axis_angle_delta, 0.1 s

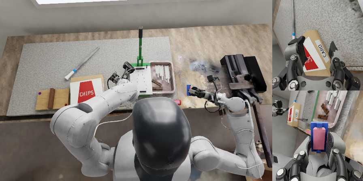R 349 -292 149, 51 74 -43, 24 -60 -76, 34. L 452 166 162, 62 31 -72, -40 -67 -63, 49. Camera 57 57 1015, 34 -1 -94, -6 -100 -1

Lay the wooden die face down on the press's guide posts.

right position: 0.0 0.0 0.0; gripper: 2.2
left position: -1.3 6.7 -0.7; rotation: -0.73 0.21 0.65 5.4; gripper: 5.0
